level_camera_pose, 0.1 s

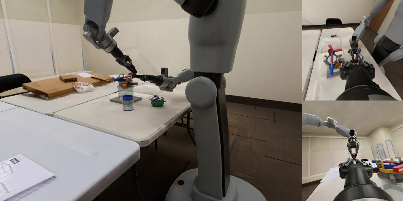R -90 185 1095, -75 -27 -61, -65 12 75, 11. L -96 158 1094, 57 71 41, 65 -9 -75, 25. Camera 371, 0 29 96, 100 0 0
R478546524425473439435512575011 L476539524557571541565491425025

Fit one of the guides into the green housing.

R477546524426472439435511575000 L476539523557571541565491425039
